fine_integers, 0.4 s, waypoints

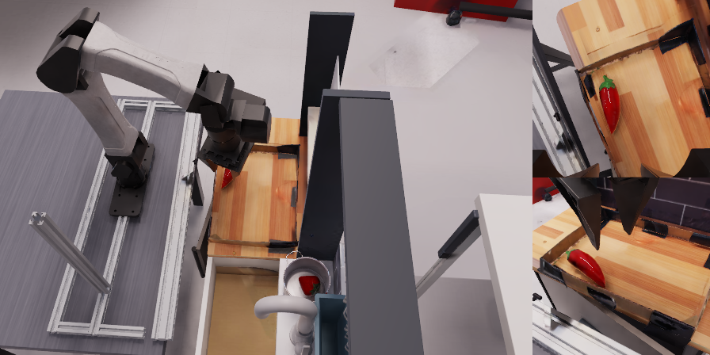R 225 -20 100, 6 26 -96, 93 -36 -3, 46. Camera 341 -543 934, -2 53 -85, 100 6 1
22485,-1965,9972,-24330,-16690,-2945,4637

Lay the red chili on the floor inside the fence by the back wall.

22111,891,9296,-22884,-19188,-2263,4625
